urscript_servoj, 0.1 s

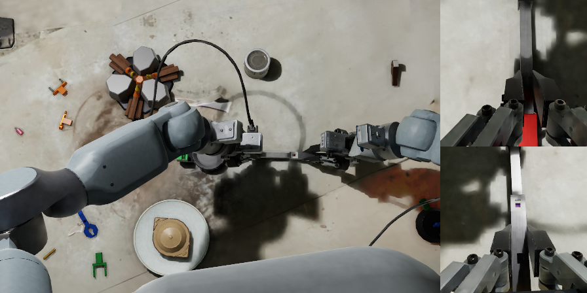R joints -19 40 -82 66 38 21 -21, 311 -214 19, 11 63 -77, 98 -18 -1, 15. L joints 25 -72 59 -62 -13 11 35, 330 -102 18, -9 -56 -82, -99 16 0, 11. Camera 117 19 1204, 20 -3 -98, -14 -99 0
servoj([-0.3363, 0.6917, -1.4292, 1.1573, 0.6612, 0.3613, -0.3705]) # right
rq_move(217) # right
servoj([0.4396, -1.2624, 1.0213, -1.0751, -0.2185, 0.1941, 0.6031]) # left
rq_move(227) # left

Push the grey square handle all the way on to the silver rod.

servoj([-0.3409, 0.7004, -1.4262, 1.1592, 0.6665, 0.3659, -0.3654]) # right
rq_move(235) # right
servoj([0.4398, -1.2632, 1.0212, -1.0765, -0.2187, 0.1944, 0.6035]) # left
rq_move(255) # left
